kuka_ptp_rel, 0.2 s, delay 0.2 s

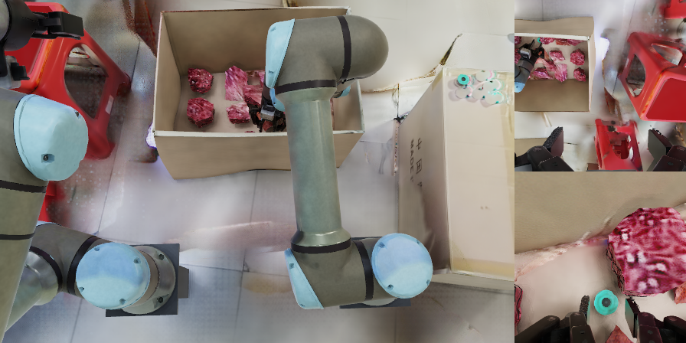R joints 95 -21 92 -140 -82 21, 496 -53 60, -38 12 -92, 30 95 0, 41. L joints 72 -127 112 -103 -82 -16, 368 322 814, 48 0 -88, 0 100 -1, 88. Camera -47 4 1377, 29 -1 -96, -4 -100 0

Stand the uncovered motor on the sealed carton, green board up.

R: PTP_REL {A1 0.04, A2 0.50, A3 -0.12, A4 -0.38, A5 0.01, A6 0.04}
